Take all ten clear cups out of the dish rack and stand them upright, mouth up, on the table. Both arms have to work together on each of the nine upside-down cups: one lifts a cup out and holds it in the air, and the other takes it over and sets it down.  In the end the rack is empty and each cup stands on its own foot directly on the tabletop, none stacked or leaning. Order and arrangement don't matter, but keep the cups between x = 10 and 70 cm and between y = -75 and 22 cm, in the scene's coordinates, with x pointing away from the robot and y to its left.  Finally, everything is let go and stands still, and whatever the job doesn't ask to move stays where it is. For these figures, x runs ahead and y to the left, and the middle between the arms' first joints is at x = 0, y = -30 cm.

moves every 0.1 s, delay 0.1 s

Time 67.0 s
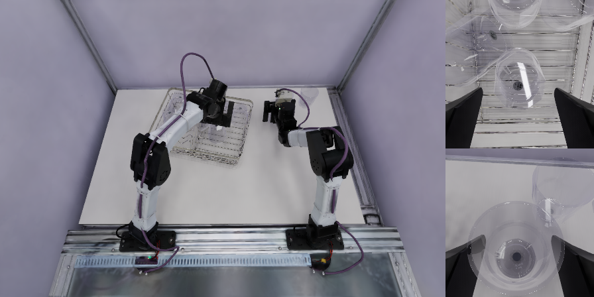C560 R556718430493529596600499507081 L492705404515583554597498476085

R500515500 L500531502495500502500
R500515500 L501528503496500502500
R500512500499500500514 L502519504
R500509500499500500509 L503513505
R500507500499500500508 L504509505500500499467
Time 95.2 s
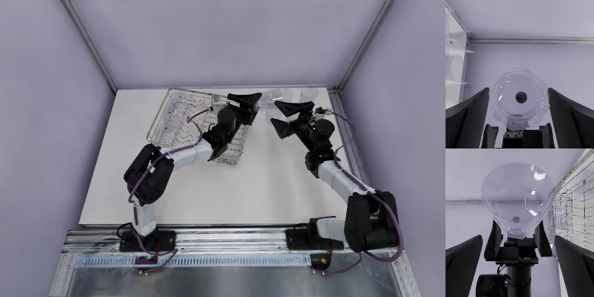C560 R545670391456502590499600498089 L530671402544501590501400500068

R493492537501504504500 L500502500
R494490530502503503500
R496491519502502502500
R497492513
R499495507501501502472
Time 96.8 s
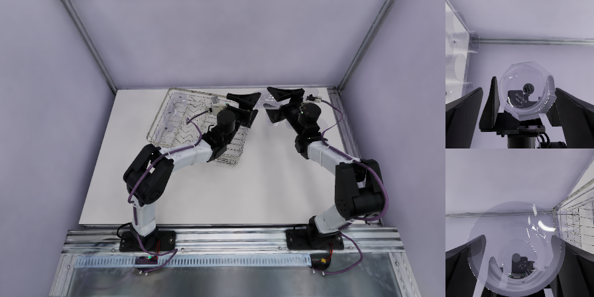C560 R541670408459501591496600497081 L529673401543502590502400502085

R541522505505500465490 L479513501516515525500
R537529496505499454490 L483511516522519533500
R527535489503498447490 L489509524526523539500
R525536485503497443490 L498511525528526542500
R527531484504497442490 L505521522526528546500
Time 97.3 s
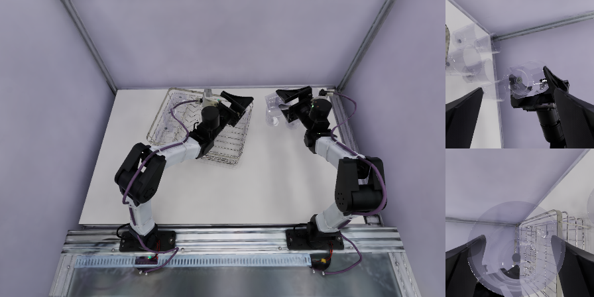C560 R554679411466513593534594499081 L520676405556502583529406482085

R531528486506499441490 L505534521524528549500
R533531488506500440490 L502541520523527551500
R533535489505501440490 L499543521523527551500
R531542488504502440490 L496545520523527551500
R529548487502502440490 L494547519522527550500
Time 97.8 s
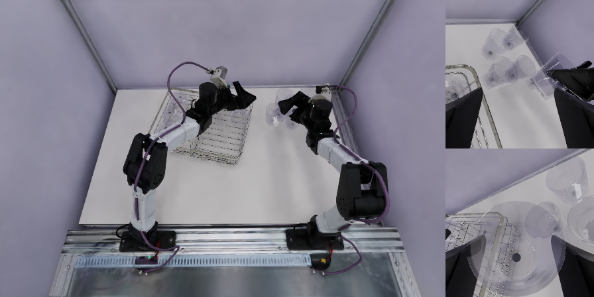C560 R563689410479524595583555504081 L522679416574512566559443443085

R525557489502501448490 L492554520521526550500
R524561495503501456490 L490559521520525550500
R520560500502501470490 L489564516514520540500
R514554501501500480490 L488567509508515531500
R508531501503499488490 L487559501502510520500
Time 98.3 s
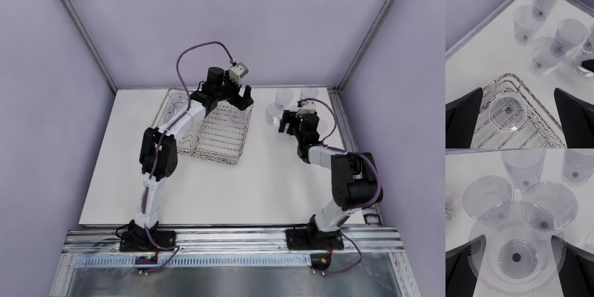C560 R570712408495532594600508503080 L523690426578535553558494419085

R504514501506498493490 L490545500500506512500
R502505499505498495490 L492527500500504506500
R502504496503498496490 L494520500499502503500
R502506493501499496490 L495519499498502502500
R502507492499499497490 L495517499498501502500
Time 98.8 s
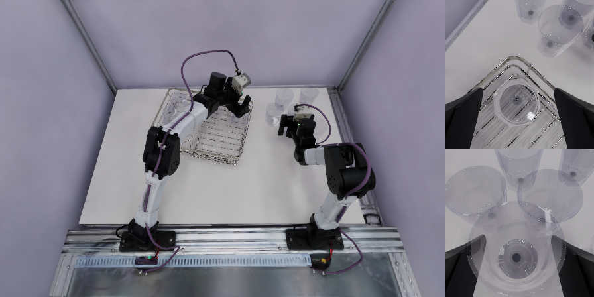C560 R571716411496528596600503503080 L521700426576543549553504415085

R502509491498499497490 L495515500
R501511491497498497490 L495515500
R501510491498498497490 L496512500
R501506494 L497509500
R500501498 L500507500
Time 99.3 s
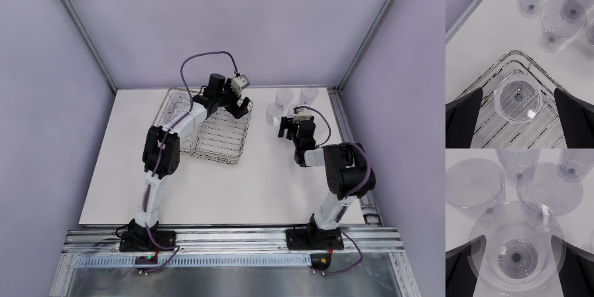C560 R571718409497529596600500503080 L520702426575544548552503415085

R500498501 L501505499
R499497501 L501503500
R499497501
R498498501
R499498501
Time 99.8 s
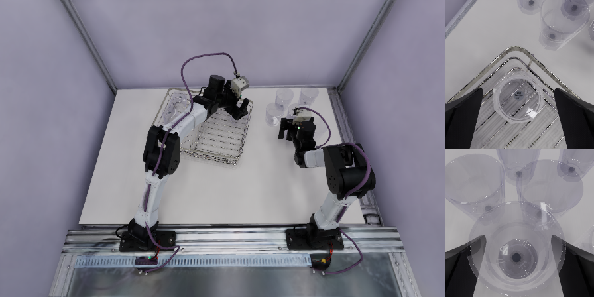C560 R571719408497529596600499504080 L520704426575545547552503415085

R499498501
hold
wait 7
R500503501 L501507500499500500500
R500507500 L501516501498500501500
R500510501 L501524501497500501500
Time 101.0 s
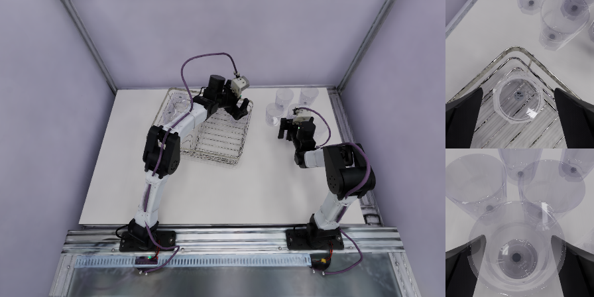C560 R571719408496529596600499505080 L520705426576545548552503415085

R500513500 L500532500495500502500
R500516499 L499530499495500502500
R500515498 L499526498496500502500
R500513497499501500514 L499518498497500501500
R500511497498501500510 L499513499
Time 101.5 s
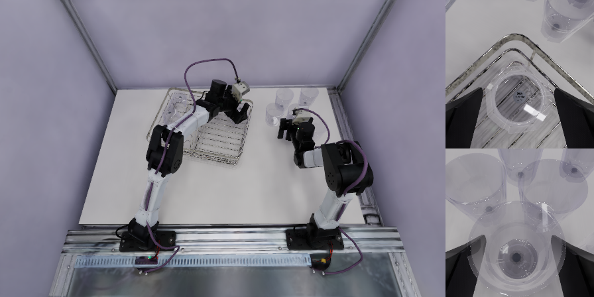C560 R571720409496528596600499505080 L520714426575549546552501415085

R501511496498501500509 L499509499498500501467
R502513495497501500500 L499508499498500501467
R502509491496501500500 L499507498498500501476
R502505487496501500500 L499507498498500501482
R503493480495501500500 L496495496498500501482
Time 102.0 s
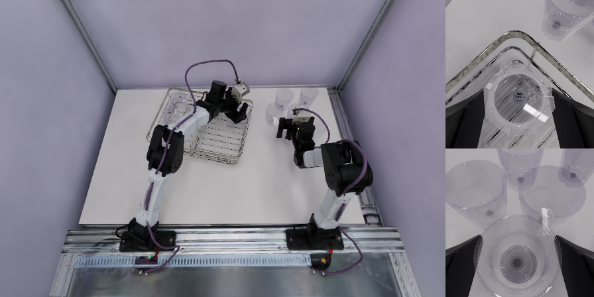C560 R571719410496525597600500505089 L520715427574549545552500415072

R503480473496501500500 L493482494498500501482
R500462466497501502500 L486464489
R498455461496500504500 L479445484
R493465460492499516500 L472424479496497496490
R488478461488498528500 L469404478497495490490
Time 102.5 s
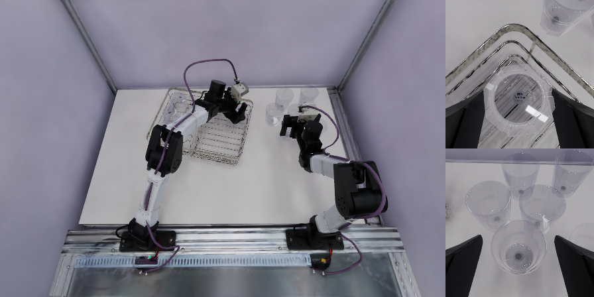C560 R571701402495519598600502505089 L517714425573552543552498415072

R485495465484497538500 L475398479495488477490
R482502470483495544500 L481406479490481467490
R482500473484495547500 L491425478484477459490
R478493475486495549500 L500436482482475454490
R475488475488494550500 L508439484483473451490
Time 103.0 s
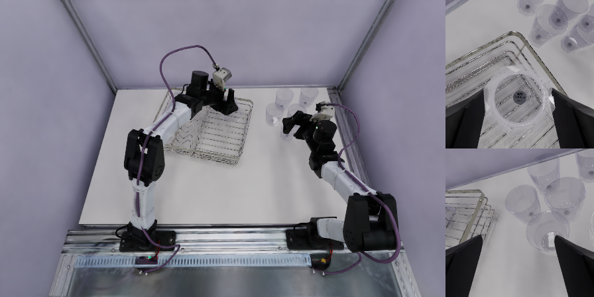C560 R567690393483521596590543507089 L508692417575541551564473428072

R475486475489494551500 L511434484485472450490
R476487475488494551500 L515427485488469449490
R476487476488495552500 L520423485490468448490
R476481478490495552500 L525426483490467447490
R476476480492496552500 L524433484489467447490
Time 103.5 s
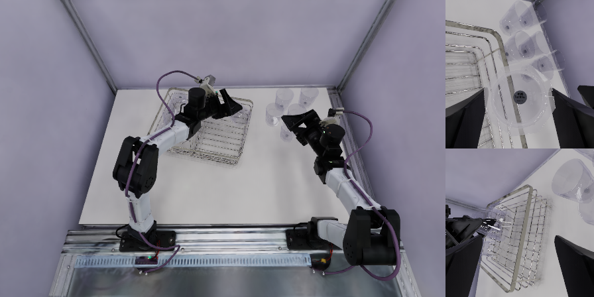C560 R559681386467514593551586506089 L512688409570523568559428464072

R472470484493496546500 L522440488488465447490
R468465488494496541500 L519444492487464446490
R470471498496497528500 L519446496490466451490
R478479508496500518500 L519451498492470457490
R491488516497503510500 L513461503495477468490
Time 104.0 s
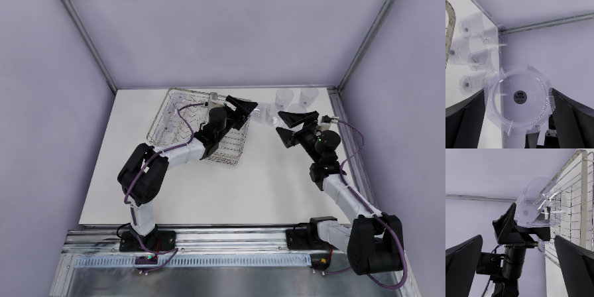C560 R548671380457501590507600502089 L526680400552509585525403496072

R496493520498504505500 L508469509498482477490
R500497515499504503500 L500470511501487484490
R500499510499503502500 L496469510503490488490
R500497506 L495468507504492490490
R500497505 L496469506505494491490
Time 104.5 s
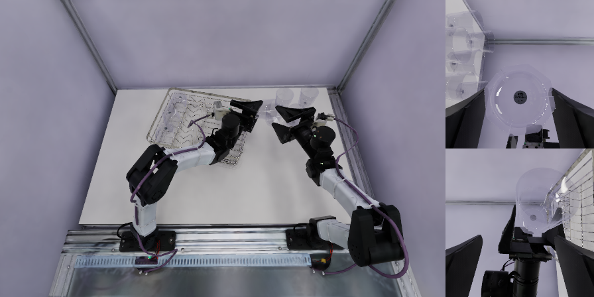C560 R546669384459501591501600500089 L531680400541508591509401505072

R501498505 L496470505505495492490
R500498505 L497471504505496492490
R500499504 L498473503504497493490
R500500503 L498479502504498494490
L499487500502499497490
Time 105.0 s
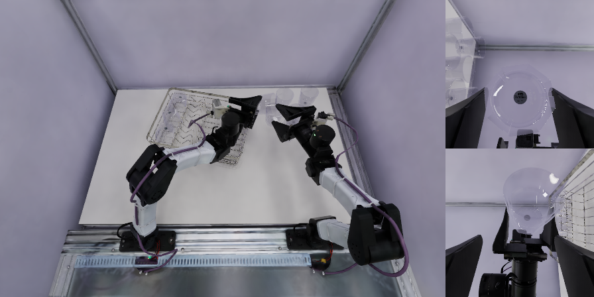C560 R546668385460500592500600500089 L530674402537503593504400502072

L499494498
L500497498
L500498498
L500498498
L501498498
L501498498
L501498498
L501498498
L500498498
L500498498
L500498498
L500498499
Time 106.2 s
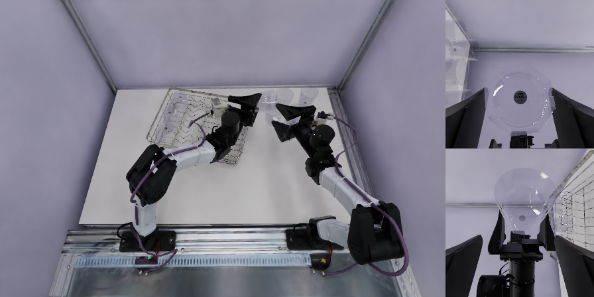C560 R546668386460500592500600500089 L530673402536501593502400501072

L500500499
hold
L500502500
hold
hold
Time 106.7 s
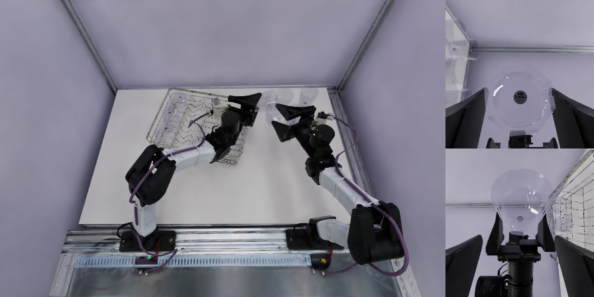C560 R546668386460500592500600500089 L530672402536501593502400501072

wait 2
R495501513500501501500
R491502526500503502500
R486502538500503502500
R484499541501503502500
R488491536504502502500
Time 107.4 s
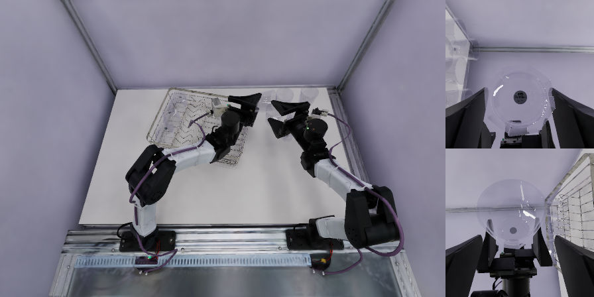C560 R543672393461504592500600495089 L530672402536502593502400501072

R491487530505502502500
R495491520504502502500
R495492512503502501500
R497492506503501501472
R498492503503501501472
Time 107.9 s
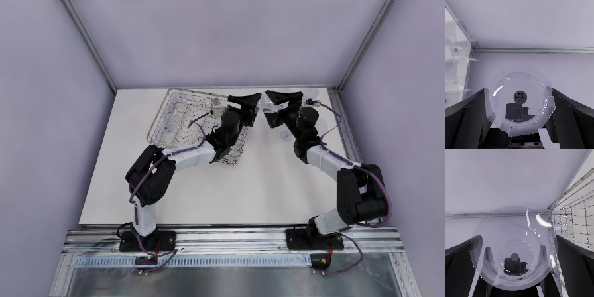C560 R540671403462503592499600496086 L530673402536502593502400501071

R499494502503501501478
R499495501503501501480
R499495501503501501480
R500495502503501501480
R500495501503501501490 L500499500500500499515
R500494501 L501499499500501499515
R504495509 L498499491500501499514
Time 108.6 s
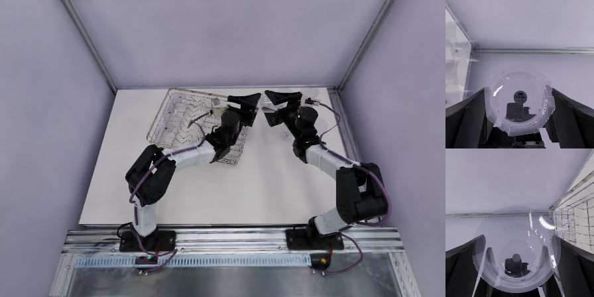C560 R539671404462502592499600497082 L529672402536502593502400501078

R508496515502500499490 L494502484
R513510516503500485490 L476508474498499504500
R516526512503499470490 L462514465496499507500
R517535503504499456490 L441523476489497519500
R513538496504498447490 L428531490483497529500
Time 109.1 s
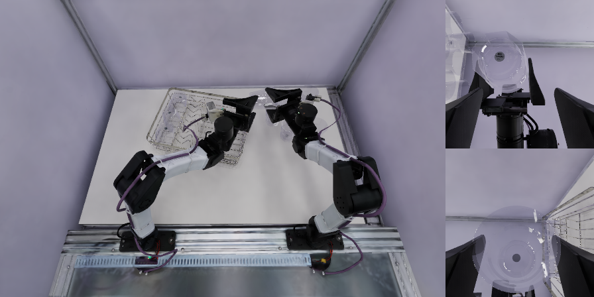C560 R542674409465504594511599500082 L524668393538500592500400500085

R508538492505497442490 L426543503476497541500
R507536490505497440490 L423562509470496550500
R508532490506498439490 L429576508463498557500
R506529489507497438490 L431578502460500560500
R508526491508498438490 L424576498459500561500
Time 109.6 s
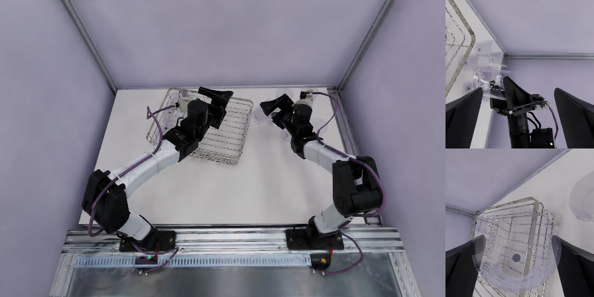C560 R543690408470521593568573505082 L499663394529525592531406516085

R510525493508499437490 L419580495457499562500
R511535495507500442490 L416587493455499564500
R511548496505501446490 L412586489453499564500
R511557497502502461490 L405580487454498564500
R511560495500502475490 L400571485456497563500
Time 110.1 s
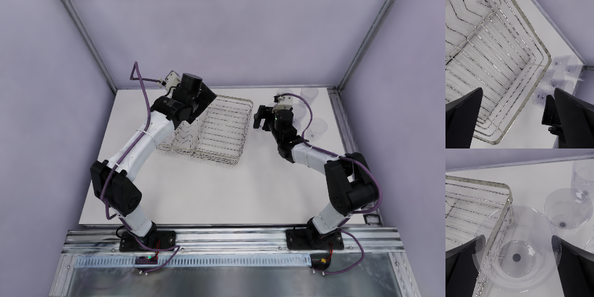C560 R540701406483527595598516513082 L478673400502564577574447542085

R510542496501502486490 L397568484460497557500
R507524498503501493490 L396566484464498551500
R504507499504500497490 L412562484472499539500
R503501497503500498490 L429556487479499529500
R504502495 L452552487483500521500
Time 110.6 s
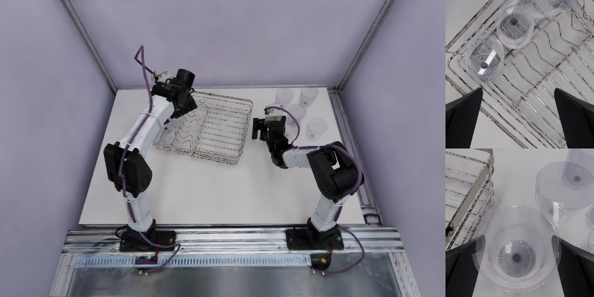C560 R542715406489529595599501511082 L451689401466576555585500553085

R504505494 L468541491488500515500
R504507493498499497490 L475527494491499512500
R504508493498499497490 L477521493492499511500
R503507494498499498490 L477519491492498511500
R502504496 L477520489491498511500
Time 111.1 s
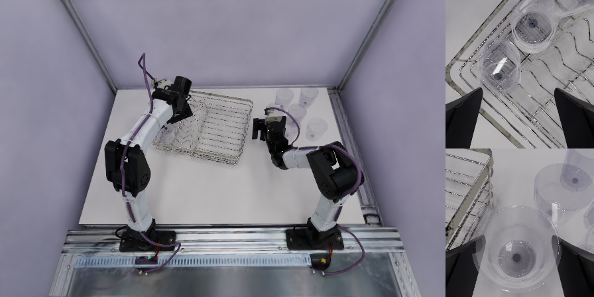C560 R542716406490529595599500511082 L447696401463576552586507551085

L477520488490497511500
R500498499 L477518487490497511500
R500497500 L479517488491497510500
R500497500 L484517488491498508500
R500497500 L491514491493499506500
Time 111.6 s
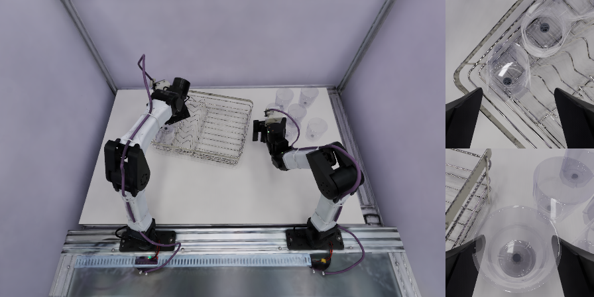C560 R543717405490530595599499511082 L442698400457576550584513552085

R499497500 L497509495495500503500
R499497500 L500504498
R499497500
R499497500 L502498501
R499497500 L502497502
